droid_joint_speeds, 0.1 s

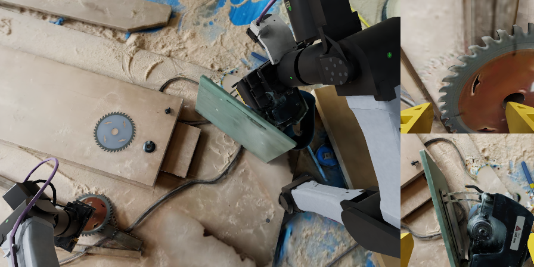R joints -12 79 104 -89 -5 -10, 268 -255 306, 46 -1 -89, -2 -100 0, 93. L joints 11 108 71 -57 -7 -18, 309 289 35, -8 11 -99, 47 -87 -13, 58. Camera 152 1 769, 21 -16 -96, -62 -78 0

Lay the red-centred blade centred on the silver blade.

[0.00, 0.00, 0.00, 0.00, 0.00, 0.00, 0.00, 0.02, 0.04, 0.10, -0.07, 0.08, 0.02, 0.39]
